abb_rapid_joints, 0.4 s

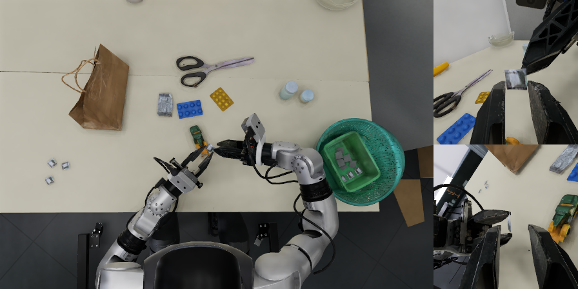R joints -42 -50 15 1 84 66 30, 278 -49 129, 16 92 -36, 62 -38 -69, 21. L joints -3 20 -30 -26 0 4 -7, 267 -16 119, 74 -67 6, -64 -73 -22, 17. Camera 163 4 855, 17 -6 -98, 0 -100 6
T_ROB_R: MoveAbsJ [-41.8,-49.8,15.4,0.8,84.4,66.1,29.7], vmax, fine, tool0;
T_ROB_R: g_MoveTo 21.5;
T_ROB_L: MoveAbsJ [-2.8,20.5,-30.3,-26.0,0.3,4.2,-7.1], vmax, fine, tool0;
T_ROB_L: g_MoveTo 17.5;

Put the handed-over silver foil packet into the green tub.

T_ROB_R: MoveAbsJ [-42.6,-48.6,15.9,0.6,85.1,66.3,29.5], vmax, fine, tool0;
T_ROB_R: g_MoveTo 0.0;
T_ROB_L: MoveAbsJ [-3.0,20.3,-30.7,-26.1,0.2,3.7,-7.0], vmax, fine, tool0;
T_ROB_L: g_MoveTo 11.4;
